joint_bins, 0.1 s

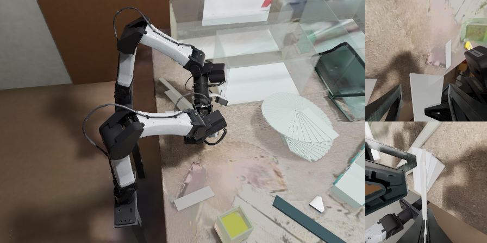R joints 20 93 62 -46 -42 26, 264 -17 116, -6 68 -73, -6 -73 -68, 3. L joints -18 103 75 -47 42 -24, 322 7 121, -3 -70 -72, 3 -72 70, 60. Camera 159 -673 1082, 7 58 -81, 99 -12 0

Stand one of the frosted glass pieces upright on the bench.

125 136 138 118 131 109 0 130 127 131 122 126 132 155
